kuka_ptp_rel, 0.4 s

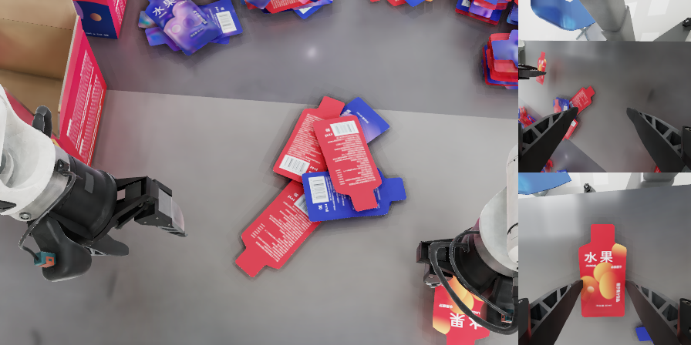R joints 3 -28 -28 -120 -20 -25 66, 293 -200 45, -6 0 -100, 7 100 0, 64. L joints 75 -21 -68 -122 7 -42 -75, 295 169 120, -3 -47 -88, -20 87 -45, 78. Camera 98 28 787, 39 3 -92, 9 -100 0

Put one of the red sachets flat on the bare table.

R: PTP_REL {A1 -2.81, A2 -1.51, A3 -1.03, A4 2.13, A5 -3.23, A6 0.90, A7 -2.88}
R: GRIP(60.4)
L: GRIP(77.4)
